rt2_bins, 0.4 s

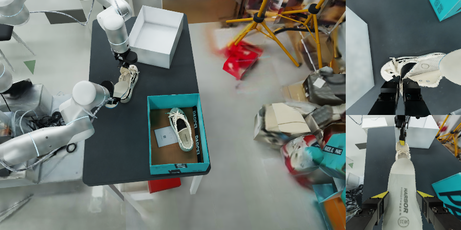R 665 -176 169, 11 44 -89, 97 -25 0, 56. L 729 75 123, 3 4 -100, -44 -90 -5, 6. Camera 937 -920 1392, 3 46 -89, 100 -7 0

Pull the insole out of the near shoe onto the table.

0 128 127 129 128 128 127 205 128 129 132 128 128 128 255
